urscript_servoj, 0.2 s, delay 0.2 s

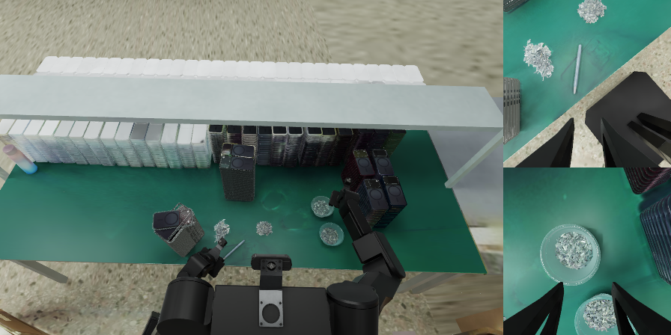R joints -35 35 36 -71 -56 -31 63, 531 -349 153, 35 2 -94, -28 -95 -13, 49. L joints -18 -24 -7 127 26 -18 -74, 245 173 192, 40 -31 -86, -63 -78 -1, 27. Camera -108 48 1356, 57 0 -82, 2 -100 1
servoj([-0.6025, 0.6029, 0.6283, -1.2382, -0.9744, -0.5437, 1.1017]) # right
rq_move(130) # right
servoj([-0.3153, -0.4259, -0.1190, 2.2153, 0.4460, -0.3144, -1.2945]) # left
rq_move(185) # left

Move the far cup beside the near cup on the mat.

servoj([-0.4226, 0.6029, 0.7269, -1.7787, -0.6037, -0.9534, 1.1658]) # right
rq_move(127) # right
rq_move(183) # left
